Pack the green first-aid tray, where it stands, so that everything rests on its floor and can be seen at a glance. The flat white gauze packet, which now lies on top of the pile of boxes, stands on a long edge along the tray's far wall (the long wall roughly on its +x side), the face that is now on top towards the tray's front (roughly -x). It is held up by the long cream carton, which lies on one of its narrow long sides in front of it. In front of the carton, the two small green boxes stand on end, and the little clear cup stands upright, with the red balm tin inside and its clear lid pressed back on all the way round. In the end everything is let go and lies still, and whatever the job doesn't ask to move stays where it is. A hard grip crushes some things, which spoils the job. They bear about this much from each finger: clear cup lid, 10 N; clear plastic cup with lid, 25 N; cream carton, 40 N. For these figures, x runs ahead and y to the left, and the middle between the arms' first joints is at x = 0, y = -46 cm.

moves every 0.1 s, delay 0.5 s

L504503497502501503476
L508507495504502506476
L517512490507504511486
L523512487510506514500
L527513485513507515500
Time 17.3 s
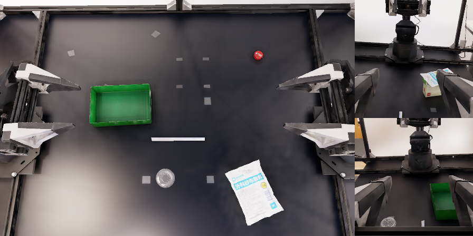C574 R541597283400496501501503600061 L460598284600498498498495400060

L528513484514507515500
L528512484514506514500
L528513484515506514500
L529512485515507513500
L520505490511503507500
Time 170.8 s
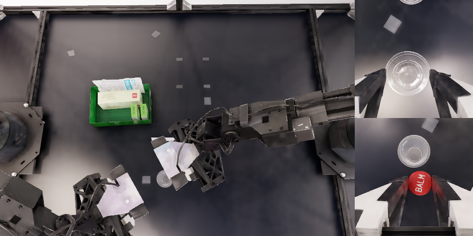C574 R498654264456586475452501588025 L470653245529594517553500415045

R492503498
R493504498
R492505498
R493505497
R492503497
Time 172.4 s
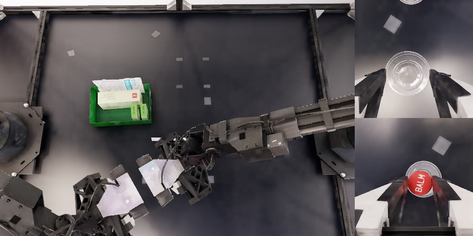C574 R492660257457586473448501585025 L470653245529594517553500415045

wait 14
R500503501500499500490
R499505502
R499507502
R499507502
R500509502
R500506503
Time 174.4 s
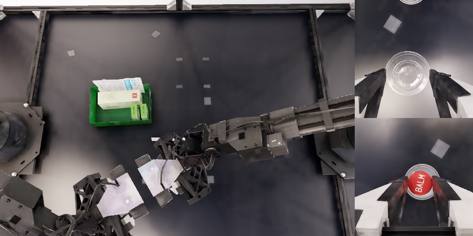C574 R491660257457586473448501585025 L470653245529594517553500415045

R500504503
R502503503
R502503503
R501502503
R502503503
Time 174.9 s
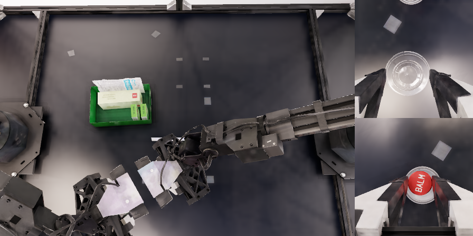C574 R490662256456586472446500584025 L470653245529594517553500415045

R502503502
R502502501
R501502500
R500501500
hold
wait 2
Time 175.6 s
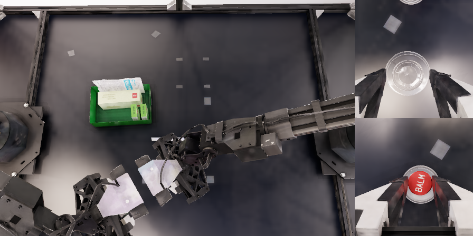C574 R490663257456586472447500585025 L470653245529594517553500415045

hold
hold
R501500500500499500514
R500500500500500500509
R501500500500500500506
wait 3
R499496500
R499493500
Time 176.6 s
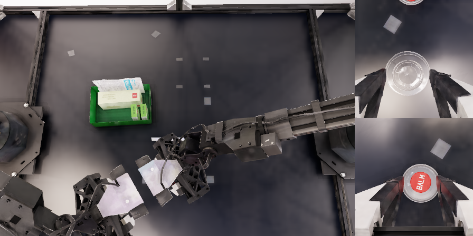C574 R490663257457586472447500585034 L470653245529594517553500415045

R500489501501500502500
R498482501502501504500
R500478501506502510500
R502477501509502515500
R506479500509501519500 L504503502
R508481501508500521500 L509503505
R510484504506500520500 L520508511
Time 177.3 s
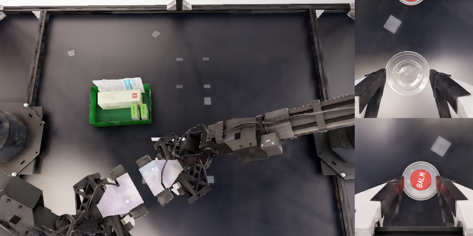C574 R491663258457586473447500585033 L470653245529594517553500415045

R511488505503499519500 L531512518
R510490503502498516500 L531511519
R510495505499498515500 L527510516499499501500
R509498501497497510500 L517506508
R511500503495495512500 L517506508
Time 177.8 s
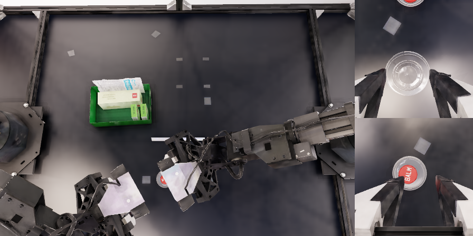C574 R493657261438577486454479586033 L471654246529594517552500415045

R513504506491493513500 L512504504
R514507508487493512500 L509503502
R510509505491494507500 L505501500
R509512502490494503500 L504500500
R508512499488494502500 L503501500
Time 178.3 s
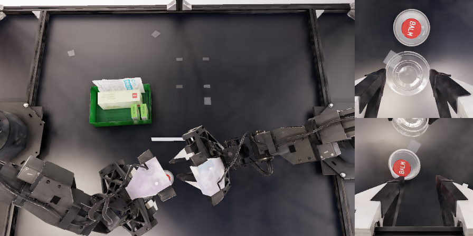C574 R497655263424564486459470586033 L481657252528594517553500415045

R507512501488495501500 L503501500
R507512501489495500500 L503500500
R506512500488495499500 L502500500
R506512499488495499500
R505509500491496499500
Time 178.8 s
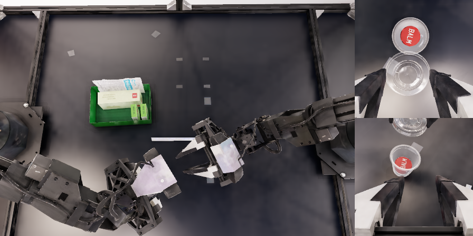C574 R501657266417547470456477587033 L483658253528594517552500415045

R503507499492497500500
R502507499492497499500
R501506499494498499500
R500502500497499500500
hold
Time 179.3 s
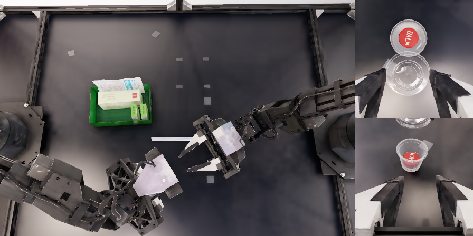C574 R503661267419540458451492587033 L484658253528594517553499415045

hold
R499502500
R499502499
hold
hold
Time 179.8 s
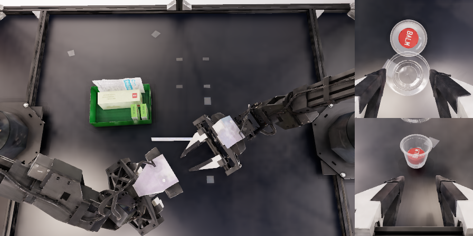C574 R504663267420536452448499586033 L484658253528594517553499415045

hold
hold
hold
L509501505
L515503509500501499500
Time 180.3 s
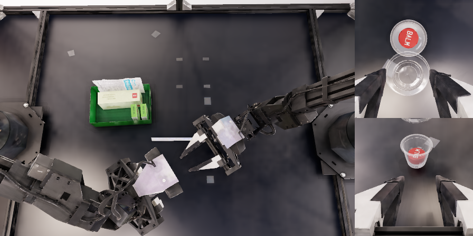C574 R504663267420536452448499586033 L484658253528594517553499415045

L518504512
L517502511
L513502508
L509501505
L505503502
L502506500
L501508500
L500508500
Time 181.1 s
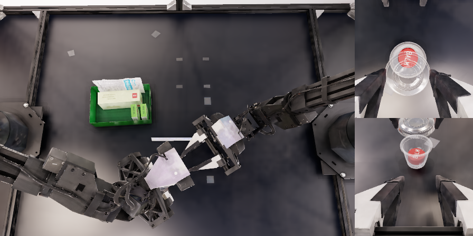C574 R504663267420536452448499586033 L490659257529594517552499414045

L499509501
L498508501
L497505501
L496504502
L496504503
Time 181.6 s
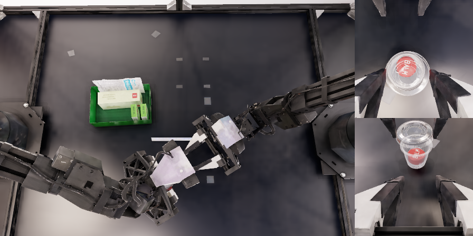C574 R504663267420536452448499586033 L492661257530594516551499414045

L496504503
L496504502
L496503503
L498502502
hold
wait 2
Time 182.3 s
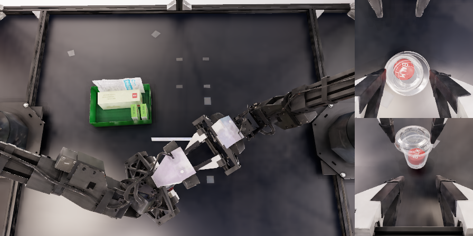C574 R504663267420536452448499586033 L492663257530594516551498414045

L499502500
L500503500
L501505500
L500506500
L499507500
L500506499
L499506499
L498507498
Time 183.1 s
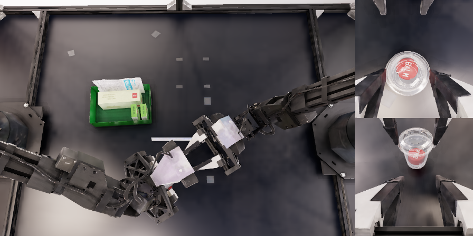C574 R504663267420536452448499586033 L492664257529594516552499415045

L497510497
L496512497
L495512497
L495511497
L494510497
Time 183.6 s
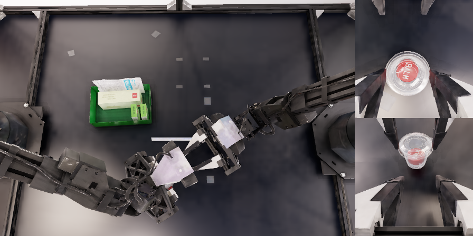C574 R504663267420536452448499586033 L492666258530594516552498415045

L500500500500500500500
L500500500
hold
L498502500
L498492500
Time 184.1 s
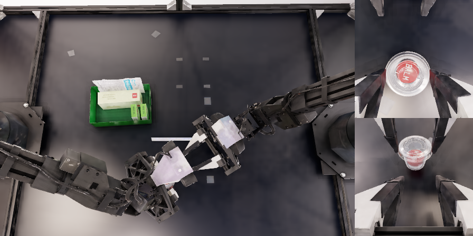C574 R504663267420536452448499586033 L492667258532593516552497415045

L498482500
L494470504500495500500
L493458507499491499500
L487461513499486498500
L483468518499482497500
L477476522499480498500
L474481525500479499500
L473484526500479500500
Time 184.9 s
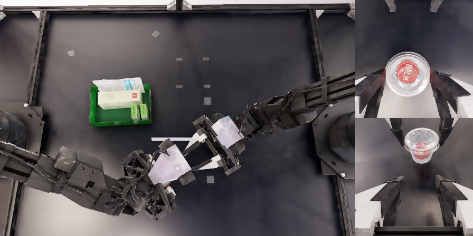C574 R504663267420536452448499586033 L489663259528594519555500417045

L473485526500479500500
L472487526500479500500
L470489526500479500500
L470490526500480500500
L470491526500479501500
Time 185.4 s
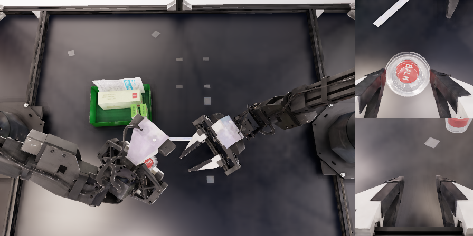C574 R504663267420536452448499586033 L481653268523594525577498437045

L471493525500479501500
L473495523500481501500
L480497516500487501500
L483498512499489501500
L485499511499490501500
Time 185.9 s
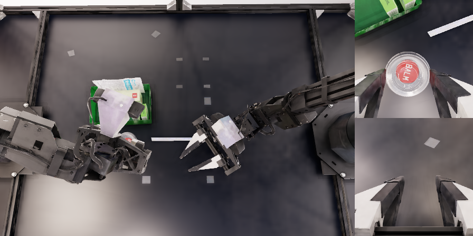C574 R504663267420536452448499586033 L469649280513594531594498465045

L486500511500490501500
L488500510500492501500
L489500508500494501500
L492499505500496500500
L493500504500496500500
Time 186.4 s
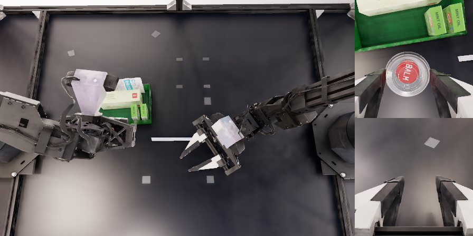C574 R504663267420536452448499586033 L460648288504594533599499489045

L493501504500495501500
L493501506500495501500
L493501505500495501500
L494500504500497500500
L497500501
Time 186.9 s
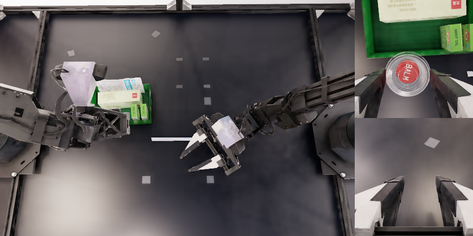C574 R504663267420536452448499586033 L456648292501594533600499499045

hold
hold
hold
R498496503504501500474 L492497492500503501500
R496491503507502500474 L484494485500505501500
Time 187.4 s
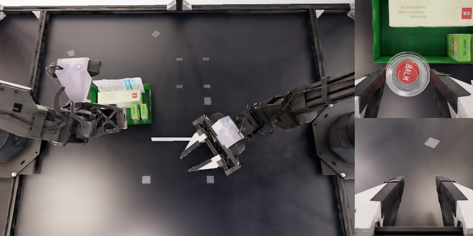C574 R504663267420536452448499586033 L453648294499594533600499505045

R491485506510504500486 L478491476500509500500
R488481507512504500500 L474490471500511501500
R485479508513505500500 L471489470500512501500
R489483506510504501500 L479493480500509501500
R488484506509504500500 L479493480500509501500
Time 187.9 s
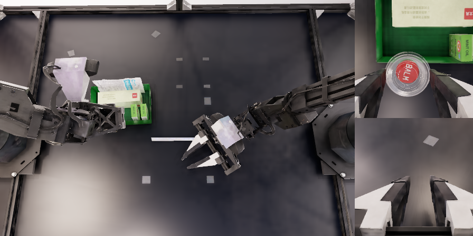C574 R503663267420538454449498586013 L452648293499594533600499504045

R484483509510506499500 L477492477500509501500
R482481511511507498500 L472491471500511501500
R485483507508505500500 L480494478500509501500
R484484508508505499500 L479494480501509502500
R482484511509507497500 L476493477501510502500
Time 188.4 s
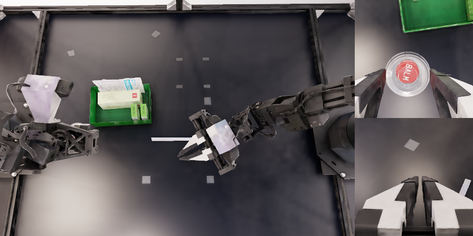C574 R500658271419547466454485588003 L442643283505594532599499489045

R478481512510509497500 L472491471501512502500
R484484507507506499500 L479494480501509502500
R480484511507508496500 L482495483501507502500
R473482516509512494500 L483494483501507501500
R468481519510515491500 L487496486501506501500
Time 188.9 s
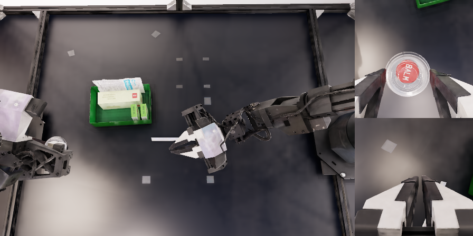C574 R494654275419555480461475589003 L432639273509595531597498477045

R467487521510516489500 L494498492501504501500
R467490521510516488500 L500498497
R468492521508516488500 L501499497
R468494521505517487500 L501499497
R468496521504517487500 L500499497
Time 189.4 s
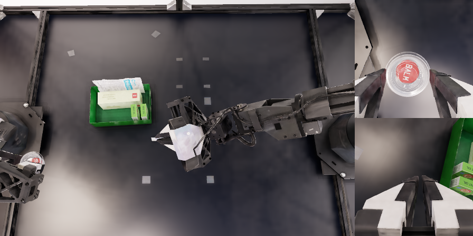C574 R486649282423564499471466589003 L422636265512595530593499464045

R469500520502517487500 L501500498
R472501518501516488500 L501500498
R479498513501511492500
R483498511500509494500
R485499512500508495500
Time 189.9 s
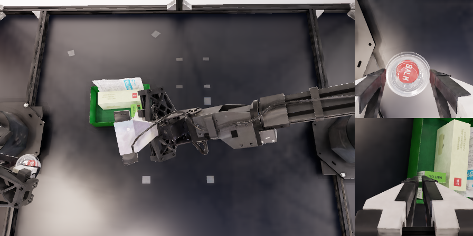C574 R474647291439576523484460590003 L421636264512594530593500463045

R486499512499508496500
R489498512499507497500
R490495511500506498500
R493493509501504500500
R494493506500503500500
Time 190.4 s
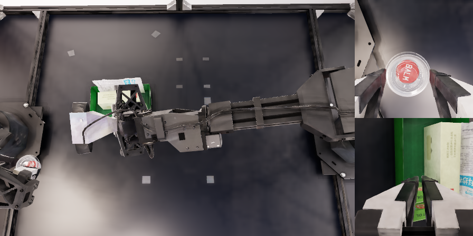C574 R464651297461585535496460592003 L421636263512594531593500463045

R494493507500503500500
R493495508500504499500
R493495508500504499500
R495492507500503500500
R496489506
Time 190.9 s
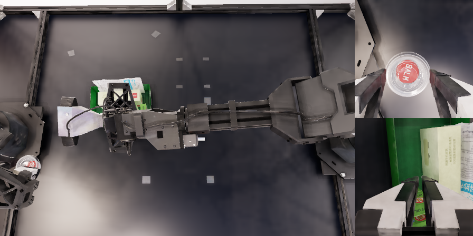C574 R460655299470588537501462592003 L421636263512594531593500463045

R497488505
R498489505
R498489505
R498488505
R498488504
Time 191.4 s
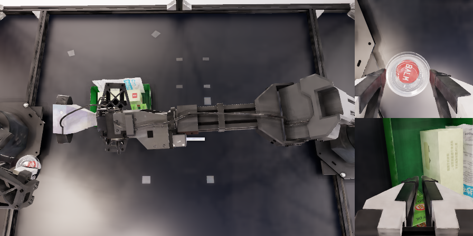C574 R459657300474589537503463593003 L421636263512594531593500463045

R498490501
R499491501
R499494501
R499494501
R499494501
R499494501
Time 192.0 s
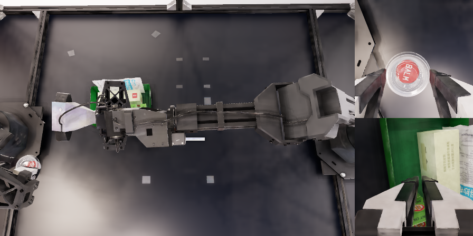C574 R459656301474589537504463593003 L421636263512594531593500463045

R500497500
R500498499
hold
hold
hold
hold
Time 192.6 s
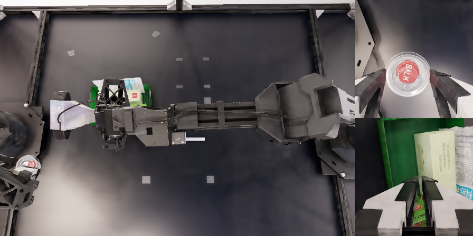C574 R458655301474589537504462593003 L421636263512594531593500463045

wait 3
R500505501
R501509502
R502515504500501499500
R502518506
R502519508
R502522507
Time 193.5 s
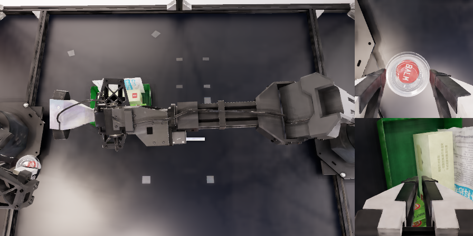C574 R458654301473589537505462593003 L421636263512594531593500463045

R502524506
R502525505
R503522504
R503523504
R503524505
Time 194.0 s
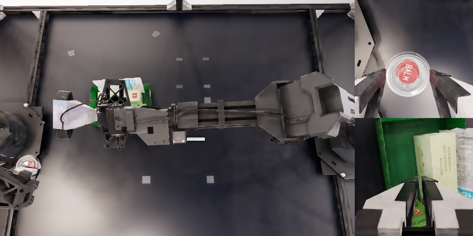C574 R458657303472588537505462592003 L421636263512594531593500463045

R504524505500502497500
R504522505500502497500
R504521507500501497500
R504519508500501497500
R504519508500501497500
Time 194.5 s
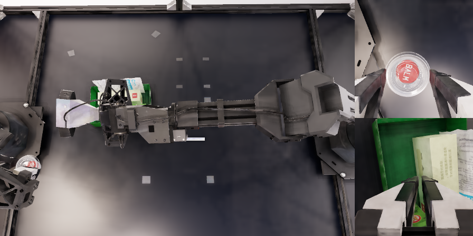C574 R457660304471588538505462592003 L421636263512594531593500463045

R504518507500501497500
R504519507500500496500
R504518505500500496500
R504518505499501497500
R503516503
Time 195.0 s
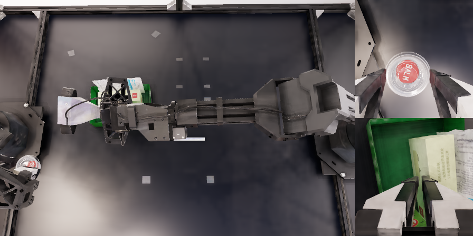C574 R457661305471588538506462592003 L421636263512594531593500463045

R503517502499500497500
R503517503500501497500
R504517503500501497500
R503513502
R502508502
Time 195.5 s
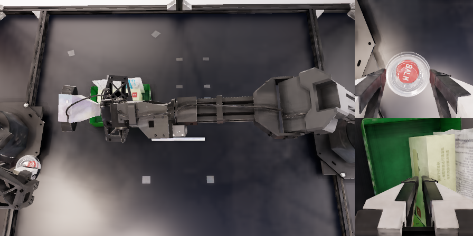C574 R457661307471588538506462592003 L421636263512594531593500463045

R501506501
R501504500
hold
hold
hold
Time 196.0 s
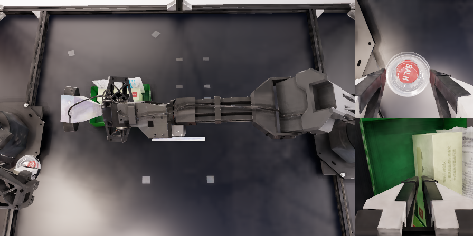C574 R458664307473588538506462592003 L421636263512594531593500463045

R500498499
R500497498
R501488496
R500477494
R500466492
R500455491499498501500
R512455488496497501500
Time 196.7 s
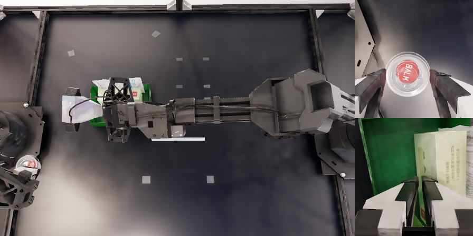C574 R458666307474589538506462592003 L421636263512594531593500463045

R524457487494496501500
R524468489494496500500
R528477490494496500500
R534482493492497500500
R539482492491496501500
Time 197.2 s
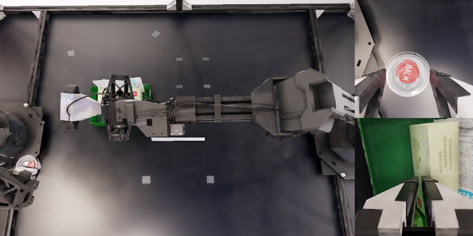C574 R461661307478590537505463593003 L421636263512594531593500463045

R526484495494497501500
R526486494495498502500
R532486491493498502500
R538485490492498503500
R526488494494499503500
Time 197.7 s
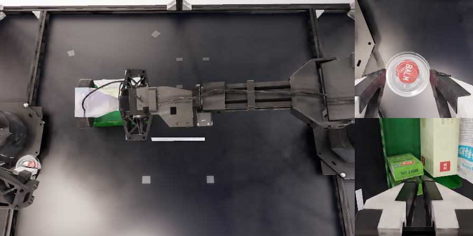C574 R474653303479594527500473596003 L421636263512594531593500463045

R526490494494500503500 L505502504500498500500
R532490492493499504500 L509504509500496500500
R538489491493500505500 L514506513500494500500
R526492494495500503500 L509505511500496500500
R526493494495500504500 L514508517501494501500
